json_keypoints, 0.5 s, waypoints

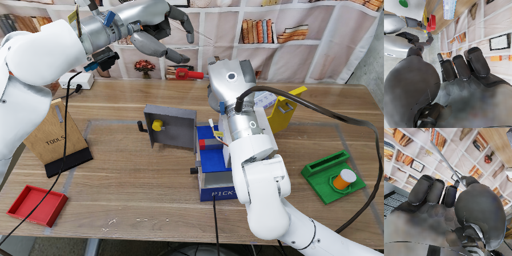R 574 16 405, 81 0 -59, -58 15 -80, 5, tips -47 -150 232, -46 -162 231, -21 -135 138, -1 -137 134, 13 -143 127. L 558 80 490, 10 -62 -78, 95 -16 25, 39, tips -67 141 219, -66 191 219, -33 154 123, -15 157 118, 1 164 112. Camera 107 65 789, 63 0 -78, 0 -100 0
{"right": {"points": [476.8, 15.6, 475.8, 581.0, 14.4, 415.0, 566.6, 18.0, 395.2], "thumb": [-47.3, -149.5, 232.4], "index": [-46.4, -161.5, 231.4], "middle": [-20.8, -135.1, 138.1], "ring": [-0.6, -136.7, 133.6], "little": [13.3, -142.7, 127.1]}, "left": {"points": [545.2, 154.2, 583.9, 586.1, 75.4, 497.8, 529.3, 84.9, 482.8], "thumb": [-66.7, 140.7, 219.2], "index": [-66.4, 190.5, 219.2], "middle": [-32.7, 154.1, 123.5], "ring": [-14.6, 157.1, 117.6], "little": [1.0, 164.0, 112.5]}}

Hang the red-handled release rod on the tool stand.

{"right": {"points": [486.6, -20.7, 510.8, 567.9, 5.8, 426.0, 552.4, 6.0, 413.5]}, "left": {"points": [537.4, 191.4, 560.0, 560.3, 81.5, 507.7, 502.5, 94.7, 490.9], "thumb": [-66.6, 140.9, 219.1], "index": [-66.3, 190.3, 219.2]}}
